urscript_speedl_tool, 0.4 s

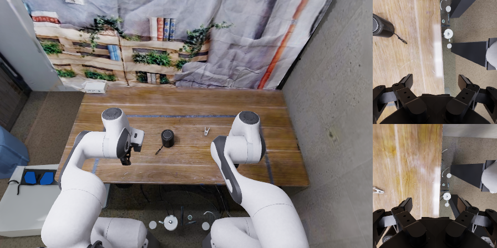R 222 941 429, -1 100 0, 1 0 -100, 85. L -250 957 445, 1 100 -2, -10 -2 -100, 85. Camera 1239, 1 84 55, 100 -1 0

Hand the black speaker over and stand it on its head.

speedl(in_tool([0.000, 0.000, 0.000, 0.00, 0.00, 0.00]), a=5) # right
rq_move(0) # right
speedl(in_tool([0.056, -0.106, 0.067, 0.00, -0.02, 0.44]), a=5) # left
rq_move(0) # left
